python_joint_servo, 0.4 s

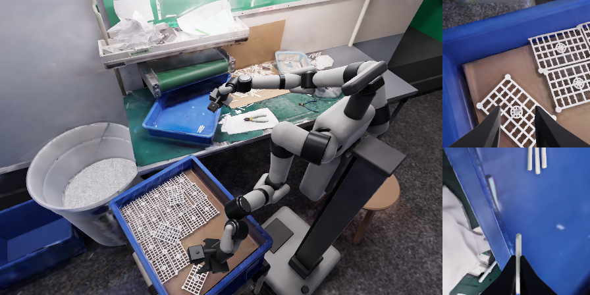R joints -53 5 -55 -74 -37 29 -70, 580 67 114, 28 12 -95, 88 37 31, 3. L joints 4 -8 99 -135 -58 66 -83, 28 601 111, 28 64 -72, 92 -39 1, 25. Camera -212 714 983, 50 -43 -75, -65 -76 0
right.servo_j([-0.929, 0.090, -0.953, -1.292, -0.645, 0.506, -1.228])
right.gripper.move(0.003)
left.servo_j([0.076, -0.132, 1.731, -2.359, -1.016, 1.159, -1.448])
left.gripper.move(0.025)

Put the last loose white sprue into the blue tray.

right.servo_j([-0.919, -0.120, -0.923, -1.075, -0.736, 0.388, -1.171])
right.gripper.move(0.000)
left.gripper.move(0.026)
